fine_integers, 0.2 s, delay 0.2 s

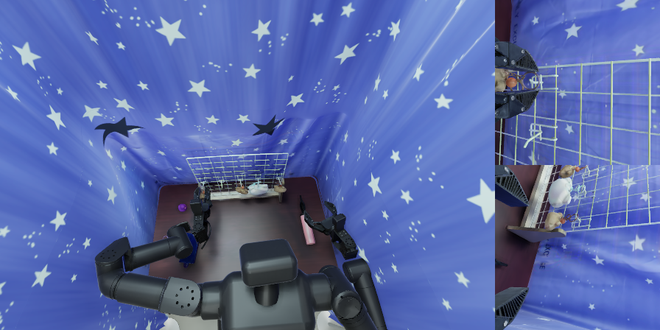R 371 -276 255, 87 35 -34, 37 -93 0, 108. L 475 265 264, 95 7 -30, 7 -100 0, 29. Camera 7 35 1316, 49 0 -87, -5 -100 -2
37111,-27634,25509,-23644,-4569,-16554,10793,47475,26465,26395,-25003,-875,-18299,2944

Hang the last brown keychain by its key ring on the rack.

37105,-27611,25504,-23643,-4570,-16543,10800,48423,26314,25630,-25030,-875,-18274,1476
